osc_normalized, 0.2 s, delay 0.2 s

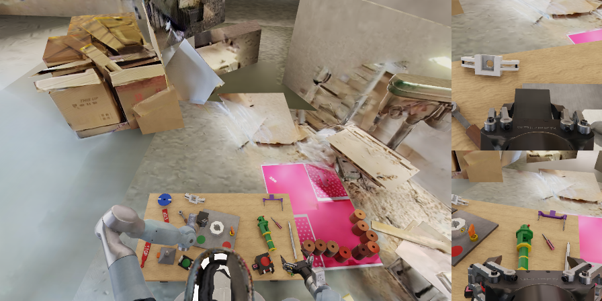R 305 -338 562, 80 19 -57, 24 -97 1, 104. L 563 103 406, 68 -19 -71, -26 -96 1, 60. Camera -59 1 1676, 68 -3 -74, -1 -100 2

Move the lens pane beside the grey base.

[0.000, 0.000, 0.000, 0.000, 0.000, 0.000, -1.00, -0.121, 0.142, -0.003, 0.000, 0.000, 0.000, 0.18]
